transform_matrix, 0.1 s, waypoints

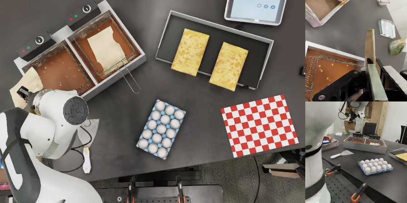R 561 466 312, 18 75 -64, 48 50 72, 10. Camera 451 -1 1072, 13 5 -99, 1 -100 -5
matrix: -0.856 0.484 0.182 0.561 0.441 0.499 0.746 0.466 0.271 0.719 -0.640 0.312; gripper: 0.010

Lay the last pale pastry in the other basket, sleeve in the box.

matrix: -0.803 0.535 0.262 0.599 0.534 0.451 0.715 0.461 0.265 0.714 -0.648 0.302; gripper: 0.000
